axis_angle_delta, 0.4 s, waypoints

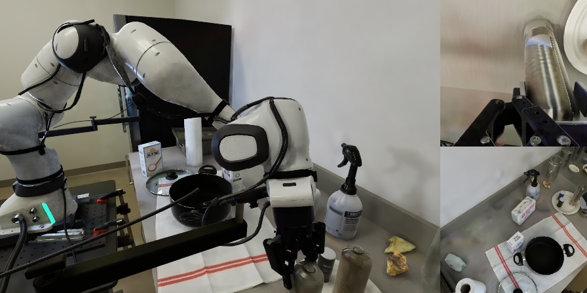R 523 -586 175, -1 -35 -93, 100 8 -5, 54. Camera 258 -797 564, 38 85 -36, 91 -41 0

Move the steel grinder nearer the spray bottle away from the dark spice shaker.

position: 0.1 0.1 -0.2; rotation: 0.38 -0.43 0.82 0.5; gripper: 1.4
